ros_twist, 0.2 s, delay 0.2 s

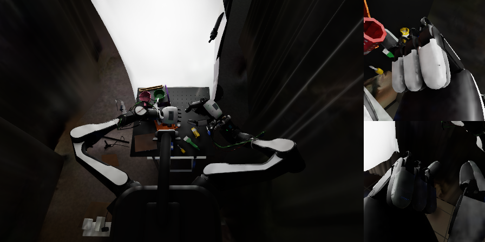R 300 -104 325, -15 99 1, -88 -13 -46, 33, tips 36 100 70, 38 42 76, 23 74 6, 39 72 -7, 54 70 -19. L 410 -1 92, -12 -1 -99, 0 -100 1, 24, tips 34 -99 75, 36 -48 76, 19 -74 13, 34 -73 -1, 48 -73 -14. Camera -162 -47 1163, 46 -2 -89, -7 -100 -1

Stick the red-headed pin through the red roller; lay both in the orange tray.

right_twist: {linear: {x: 0.000, y: 0.000, z: 0.000}, angular: {x: 0.00, y: 0.00, z: 0.00}}
right_gripper: {position: 0.040}
right_thumb: {thumb_x: 0.000, thumb_y: 0.000, thumb_z: 0.000}
right_index: {index_x: 0.000, index_y: 0.000, index_z: 0.000}
right_middle: {middle_x: 0.000, middle_y: 0.000, middle_z: 0.000}
right_ring: {ring_x: 0.000, ring_y: 0.000, ring_z: 0.000}
right_little: {little_x: 0.000, little_y: 0.000, little_z: 0.000}
left_twist: {linear: {x: -0.009, y: -0.005, z: -0.024}, angular: {x: 0.06, y: 0.04, z: 0.02}}
left_gripper: {position: 0.000}
left_thumb: {thumb_x: 0.000, thumb_y: 0.000, thumb_z: 0.000}
left_index: {index_x: 0.000, index_y: 0.000, index_z: 0.000}
left_middle: {middle_x: 0.000, middle_y: 0.000, middle_z: 0.000}
left_ring: {ring_x: 0.000, ring_y: 0.000, ring_z: 0.000}
left_little: {little_x: 0.000, little_y: 0.000, little_z: 0.000}
